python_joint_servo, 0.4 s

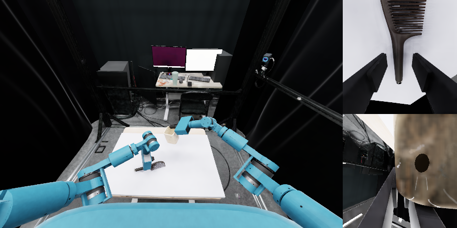R joints 150 -95 37 47 75 -40 -44, 683 0 237, 39 79 -48, -91 40 -8, 7. L joints -121 -100 148 -70 -19 104 14, 477 181 59, -5 17 -98, -95 -31 -1, 39. Torso joints 173. Base. Camera 57 -1 834, 79 0 -61, 1 -100 0
right.servo_j([2.622, -1.651, 0.648, 0.827, 1.316, -0.699, -0.764])
right.gripper.move(0.007)
left.servo_j([-2.114, -1.739, 2.584, -1.217, -0.323, 1.818, 0.252])
left.gripper.move(0.039)
torso.move(0.173)
base.move(0.000, 0.000, 0.000)

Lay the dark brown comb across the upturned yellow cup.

right.gripper.move(0.000)
left.servo_j([-2.105, -1.742, 2.585, -1.181, -0.313, 1.778, 0.258])
left.gripper.move(0.040)
